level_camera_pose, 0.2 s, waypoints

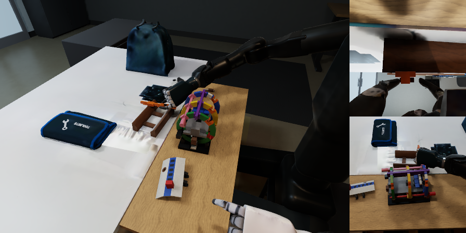R -55 518 714, -84 49 22, -25 0 -97, 30, tips 9 91 176, 9 141 189, -6 89 119, -24 94 123, -44 99 121. L 99 425 221, -60 50 63, -71 -69 -14, 35, tips -14 99 176, -12 156 180, 3 103 116, 23 104 115, 41 111 118. Camera 570, 0 63 77, 100 0 0
R486630429416549522475500403030t500500500i500500500m500500500r500500500l500500500 L525606305440550563429431486035t500500500i500500500m500500500r500500500l500500500

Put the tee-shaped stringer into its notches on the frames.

R486630428416550522475500403034 L525606305440550563429431486040
